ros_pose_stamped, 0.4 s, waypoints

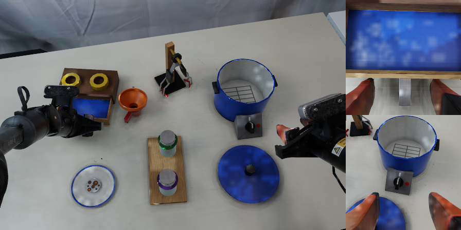R 236 -267 195, 76 9 -65, 13 -99 0, 49. L 437 199 25, 45 -13 -88, -27 -96 1, 57. Camera -9 39 743, 50 -11 -86, -21 -98 0
right_pose: {position: {x: 0.2358, y: -0.2671, z: 0.1952}, orientation: {x: -0.905, y: -0.059, z: -0.420, w: 0.025}}
right_gripper: {position: 0.0492}
left_pose: {position: {x: 0.4369, y: 0.1989, z: 0.0250}, orientation: {x: 0.961, y: -0.134, z: 0.238, w: 0.036}}
left_gripper: {position: 0.0570}

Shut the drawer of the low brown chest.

right_pose: {position: {x: 0.2359, y: -0.2666, z: 0.1953}, orientation: {x: -0.906, y: -0.058, z: -0.419, w: 0.028}}
right_gripper: {position: 0.0500}
left_pose: {position: {x: 0.4784, y: 0.1867, z: 0.0244}, orientation: {x: 0.962, y: -0.131, z: 0.236, w: 0.038}}
left_gripper: {position: 0.0577}
